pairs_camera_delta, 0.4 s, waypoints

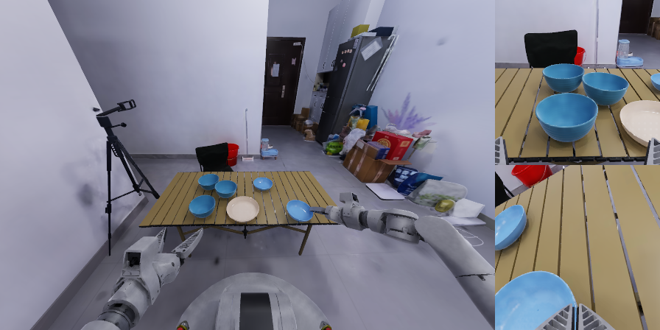R 337 232 720, -35 16 92, 87 42 25, 2. L -227 235 488, 2 -16 99, 100 0 -2, 119. Base. Camera 629, 0 -86 -50

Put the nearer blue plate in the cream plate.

R: position x=+0 y=-8 z=-4 rotation rx=+0.1 ry=+0.0 rz=-0.1 grip=-2 | L: position x=+0 y=+0 z=+0 grip=-1 | base forward=+0 left=+0 turn_left=+0.0
